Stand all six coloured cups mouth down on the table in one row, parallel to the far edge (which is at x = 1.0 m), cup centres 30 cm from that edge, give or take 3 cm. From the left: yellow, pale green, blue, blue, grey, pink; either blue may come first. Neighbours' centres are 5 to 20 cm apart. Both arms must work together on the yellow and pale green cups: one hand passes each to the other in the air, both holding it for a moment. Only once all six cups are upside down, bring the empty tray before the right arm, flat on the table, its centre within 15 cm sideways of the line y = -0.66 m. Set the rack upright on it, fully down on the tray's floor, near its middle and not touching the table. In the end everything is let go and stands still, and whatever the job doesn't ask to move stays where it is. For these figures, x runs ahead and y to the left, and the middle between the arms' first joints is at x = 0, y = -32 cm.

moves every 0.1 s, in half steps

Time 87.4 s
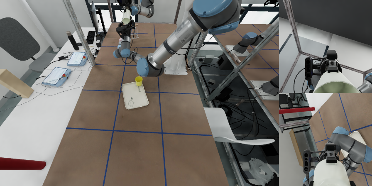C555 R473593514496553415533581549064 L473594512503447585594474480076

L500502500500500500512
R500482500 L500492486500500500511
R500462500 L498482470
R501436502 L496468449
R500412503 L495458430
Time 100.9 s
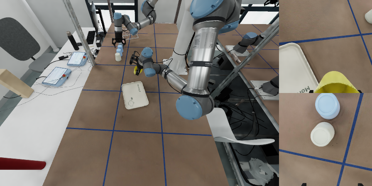C555 R442679530492596474598512514087 L494683446474588541528467590076

R556374434467472516500 L484376533556514539490
R556374434467470516500 L485376535555514537490
R556374434467470516500 L486378532555514537490
R556374434468470517500 L486380532555514537490
R556374434470470516500 L485380530557516536490
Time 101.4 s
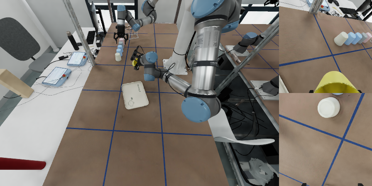C555 R451661519490589456594523526087 L492664452463566566542449575076

R557374436470470516500 L485380530557516536490
R557374436470468516500 L486378529557516533490
R557374436471468518500 L486376532557516533490
R558374433471468518500 L487376531557516533490
R558372433471468518500 L487376531557516533490
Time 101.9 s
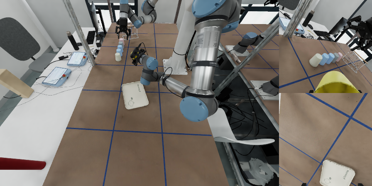C555 R459643509491581442586536536087 L490647457460536584558439554076

R558370430472468519500 L487378531559516532490
R558370433472466519500 L487378531559518532490
R558370433472466519500 L487378531558518530490
R558370433472466519500 L487378531558520530490
R558372433472466519500 L486378529559520529490
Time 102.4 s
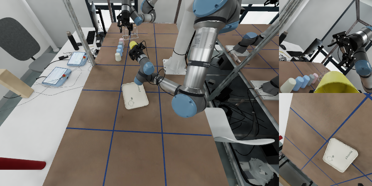C555 R468624499495570429575549544087 L488629462465503594572437529076

R558372433475466520500 L486378529559520529490
R558372433475466520500 L488378528558522528490
R558374433476466522500 L488378528558522528490
R558374433476466522500 L488378528558524528490
R554382438478468520500 L489386527554522526490
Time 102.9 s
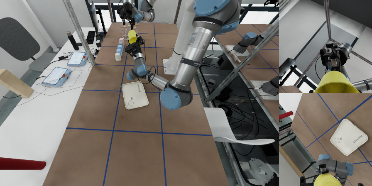C555 R477605488502560420561562549087 L486611467478469593582443501076

R550390443479470519500 L490392524550522523490
R540408453484476516500 L492410520543518519490
R534424462486480512500 L493426515533516516490
R522448475491486509500 L495450511522510511490
R512466486495492506500 L496468505515506507490
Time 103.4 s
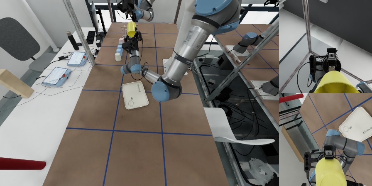C555 R483592481508554416550571550087 L485598470490449586587453482076

R505482494498496504500 L497482502508502504490
R502490499 L498490501
R500494500 L497494500
R498496501 L498496501
R498496501
